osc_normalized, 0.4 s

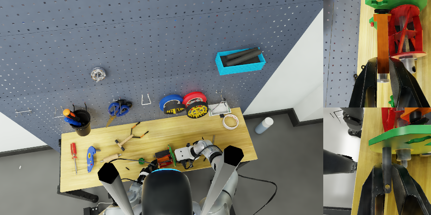R 244 -88 46, -15 58 -80, 97 23 -2, 10. L 234 23 74, 75 -47 -46, -57 -11 -82, 13. Camera 6 17 1128, 43 -3 -90, -4 -100 1

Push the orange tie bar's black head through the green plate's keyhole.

[0.000, 0.000, 0.000, 0.000, 0.000, 0.000, 1.00, -0.001, -0.020, 0.000, 0.005, -0.005, 0.002, 1.00]
